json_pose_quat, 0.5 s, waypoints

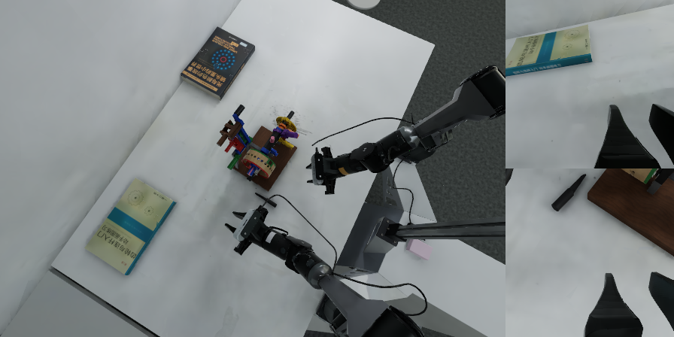R 256 -25 68, 46 23 -86, 52 -85 5, 40. L 394 226 108, 87 4 -49, -6 -98 -18, 36. Camera 321 237 876, 13 -22 -97, -87 -49 0
{"right": {"position": [0.256, -0.025, 0.068], "rotation": [0.050, -0.927, -0.265, -0.261], "gripper": 0.040}, "left": {"position": [0.394, 0.226, 0.108], "rotation": [0.066, -0.860, 0.071, -0.500], "gripper": 0.036}}

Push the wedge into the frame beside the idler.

{"right": {"position": [0.293, -0.141, 0.069], "rotation": [0.122, -0.877, -0.287, -0.364], "gripper": 0.050}, "left": {"position": [0.307, 0.136, 0.061], "rotation": [0.004, -0.921, 0.043, -0.387]}}
